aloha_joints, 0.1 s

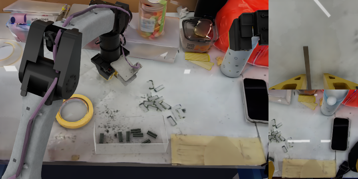R joints -13 76 97 -82 -6 -12, 275 -273 313, 49 0 -87, 1 -100 1, 94. L joints -23 139 116 -67 0 111, 432 50 12, 0 0 -100, -72 69 0, 19. Camera -119 -1 707, 58 -2 -82, -2 -100 2
[-0.396, 2.430, 2.018, -1.163, -0.001, 1.938, 0.20, -0.219, 1.326, 1.698, -1.437, -0.108, -0.209, 1.00]

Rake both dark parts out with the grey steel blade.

[-0.399, 2.418, 2.072, -1.241, -0.001, 1.924, 0.21, -0.219, 1.326, 1.698, -1.437, -0.108, -0.209, 1.00]
